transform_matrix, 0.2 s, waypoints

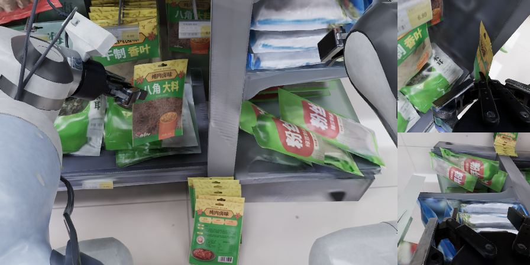R 289 -252 667, 47 -3 -88, -3 100 -4, 88. L 391 123 511, 31 -67 -68, -80 -57 20, 4. Camera -212 59 1130, 62 -6 -78, -10 -100 0
right matrix: -0.885 -0.026 0.465 0.289 -0.043 0.999 -0.026 -0.252 -0.464 -0.043 -0.885 0.667; gripper: 0.088
left matrix: 0.523 -0.795 0.307 0.391 -0.477 -0.571 -0.667 0.123 0.706 0.202 -0.678 0.511; gripper: 0.004

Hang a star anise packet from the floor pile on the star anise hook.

right matrix: -0.885 -0.027 0.465 0.289 -0.044 0.999 -0.026 -0.252 -0.464 -0.043 -0.885 0.667
left matrix: 0.621 -0.693 0.365 0.415 -0.399 -0.680 -0.615 0.121 0.674 0.237 -0.699 0.500; gripper: 0.000
